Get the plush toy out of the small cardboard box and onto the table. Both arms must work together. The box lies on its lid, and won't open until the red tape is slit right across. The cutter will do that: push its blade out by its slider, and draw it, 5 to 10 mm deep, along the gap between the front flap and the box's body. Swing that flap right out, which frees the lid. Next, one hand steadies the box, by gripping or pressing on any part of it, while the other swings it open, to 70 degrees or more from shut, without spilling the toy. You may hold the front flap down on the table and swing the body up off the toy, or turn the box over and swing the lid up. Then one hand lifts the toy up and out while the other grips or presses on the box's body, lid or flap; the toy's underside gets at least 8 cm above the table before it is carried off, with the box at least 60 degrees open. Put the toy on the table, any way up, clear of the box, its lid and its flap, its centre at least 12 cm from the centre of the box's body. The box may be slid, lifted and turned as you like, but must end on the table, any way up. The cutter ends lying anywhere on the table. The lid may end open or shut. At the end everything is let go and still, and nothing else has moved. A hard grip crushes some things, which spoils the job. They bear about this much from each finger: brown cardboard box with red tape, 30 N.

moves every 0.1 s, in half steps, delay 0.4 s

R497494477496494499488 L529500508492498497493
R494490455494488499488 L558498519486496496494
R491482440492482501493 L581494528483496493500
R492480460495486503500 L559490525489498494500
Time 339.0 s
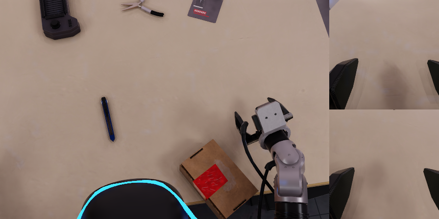C567 R555691336474539588591481536082e561672249 L388695306488530595599510509082e430669236

R492478460496486501488 L558494520487496494493
R493482452494486501488 L564498519483494493493
R491480440492484501493 L581500524481494493495
R492482460494488501500 L558500517484496496500
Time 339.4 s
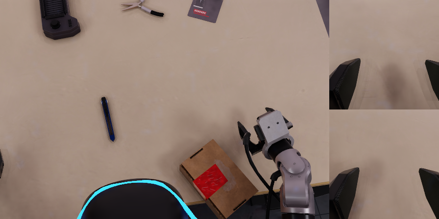C567 R554690328468543585588481543071e563670244 L397695309487537592599508511076e432671232

R492482458494488501488 L558500517484496496493
R493484450492486501488 L564498519482494495493
R493482436492484501493 L581498524481494493500
R496482459496488501500 L559502515484496496500
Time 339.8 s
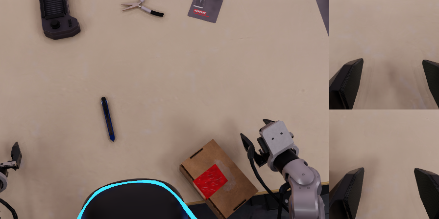C567 R553688320461546580584484551059e566667238 L408695312485546588599506513070e434673232

R494484459496488501488 L557504510484496496493
R493488450494484501488 L562502515482496495493
R493490436492482501493 L582498522479496493500
R496490457496488501500 L557502512482498497500
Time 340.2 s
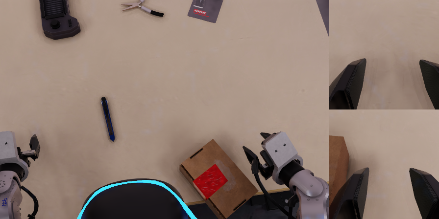C567 R552686311455550574580486559048e567663232 L419694316484554583599504516063e437675238

R494492459496488501487 L559506511482498497493
R493498449492486501487 L565504513482496497493
R493502434490484501493 L584498522481496493500
R496500455494488501500 L553500512484496500500
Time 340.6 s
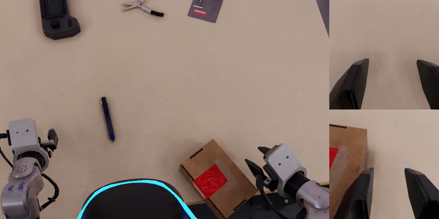C567 R550684301447553566573489567036e567659226 L431693320485563576598501519056e444677248

R496500455496488501488 L551504511482496499493
R496502447494486501488 L559502515480494499493
R497504437490486501493 L585498525481498493500
R498502455492488499500 L568500516485502494500
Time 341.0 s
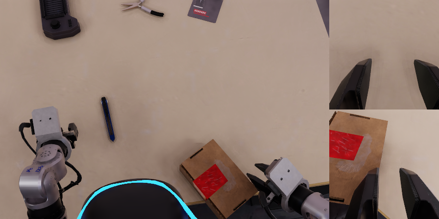C567 R549685293442556560568492573024e567656221 L442693323486569571598498520050e452677256

R500502462494490499487 L557502512486500496493
R501504464494492499487 L549498513490500497493
R503506464494494499500 L550496515490502497500
R504506470494496499500 L538494514494500499500
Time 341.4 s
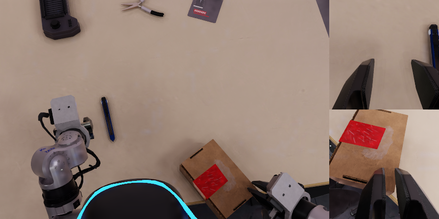C567 R547685285437557552561495579013e565654216 L451693326484576563597500526044e459674264

R504506474494498499500 L533494511494500501500
R505506477494498499500 L529494510
R507504479 L527492510498502502500e503490510
R507504481494500497500 L525490512e499492510
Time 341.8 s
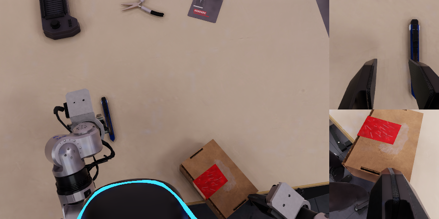C567 R546685280434558547556497583000e564652214 L458694327486581557596498527037e465672268

R507506481494500497500 L536488513498506498500
R505506480 L536488513
R504504484 L529490510
R506504489 L521492507
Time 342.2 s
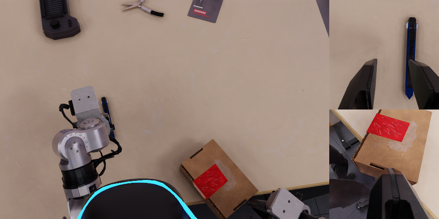C567 R546685277432559544553498585000e563651213 L460695328484583553595500530037e467670269

R505502493e504488499 L515488506
R505504493e504488499 L515488506504504503500
R505504493 L515488506504506503500
R503502494 L515488506504506503500
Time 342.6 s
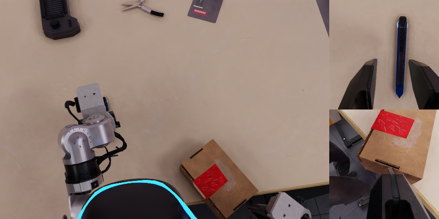C567 R546685275432560543552498585000e563651212 L463695329485584552596499530037e467669270

R505502497 L511490506
L506494503
L504496503
hold
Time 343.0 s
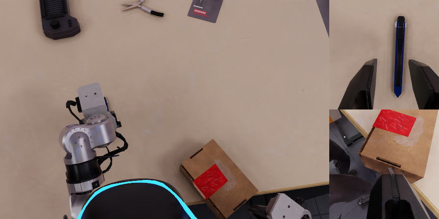C567 R546686274433561542552498585000e563650211 L464694329485584552596499529037e468669270

hold
hold
hold
L502516502
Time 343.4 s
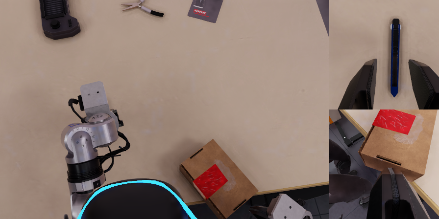C567 R547686274433561543553499585000e563649211 L465693330486583553596499527037e468669271

L501528504502500500500
L499524504
L501522504502500500495
L503522505502500500495
L499528504
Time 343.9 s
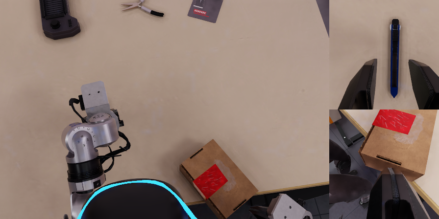C567 R547686274433561542553499585000e563649211 L465694330485583553596500527037e468669271

L498518502
L496516501e482506495
L496516501502498500500e483506493
L502520502
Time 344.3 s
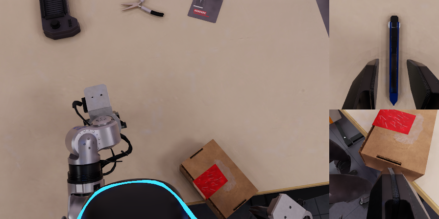C567 R547686274433561542553499585000e563649211 L466698331486583554597500526033e465670269

L506520503
L502518502
L494512499502498498490
L492506499502498500490
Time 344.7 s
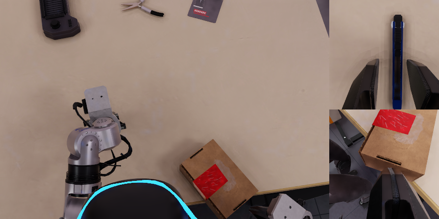C567 R547686274433561542553499585000e563649211 L465701331484582555596501527033e463671268

L492502499502498500494
L494500501
L494500501
L494500501
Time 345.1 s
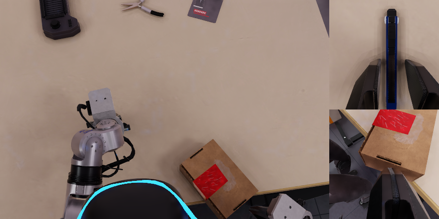C567 R547686274433561542553499585000e563649211 L467703331486582555597500526026e463671268

L496500499500498500477
L498500500500498500477
L498500500500498500488
L500500500500500498488
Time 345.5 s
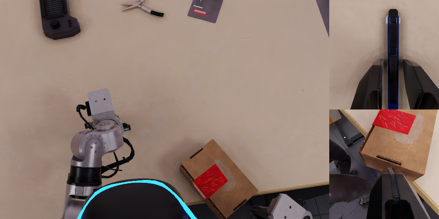C567 R547686274433561542553499585000e563649211 L466703332485582556597500526023e462672268

L502500500500500498488
hold
hold
hold
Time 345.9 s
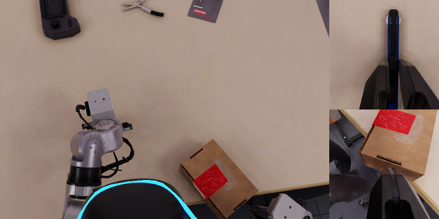C567 R547686274433561542553499585000e563649211 L466703332485581556596500526013e463672268

hold
L524484501500506500490
L546468505500512500490
L568470508500520500490
L578484507500524500490
L572498504498522502490
L576502507498522502490
L577502509500522502490
L574504507500520502490
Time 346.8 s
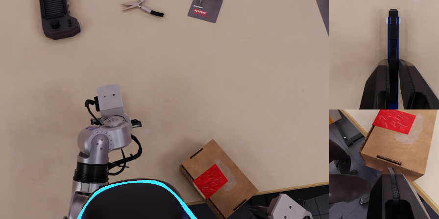C567 R547686274433561542553499585000e563649211 L474699333490581557598498520013e466670269

L572504506499520504490
L568502508501520504490
L560504507502518502490
L548504503500514502490
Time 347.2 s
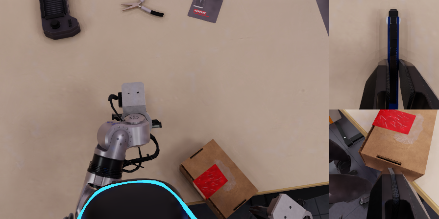C567 R547686274433561542553499585000e563649211 L487699334498582557600498507013e470667272

L538506503500510502490
L530510502500508502490
L522512503502506502490
L520508505502506502490
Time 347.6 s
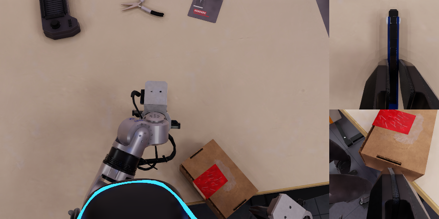C567 R547686274433561542553499585000e563649211 L499699335504582557600499496013e474663274

L514504504
L512506504502504502490
L510508503
L512508504502504500490
